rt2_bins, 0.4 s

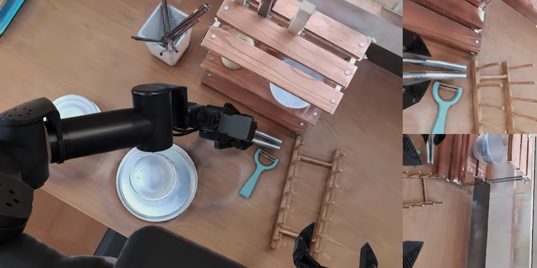R 271 -230 267, 81 11 -57, 15 -99 1, 103. L 391 15 52, 26 -54 -80, -96 -25 -13, 35. Camera 164 22 1275, 14 8 -99, 49 -87 0

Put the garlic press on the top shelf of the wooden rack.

0 128 128 128 128 128 128 0 119 128 143 128 128 128 255
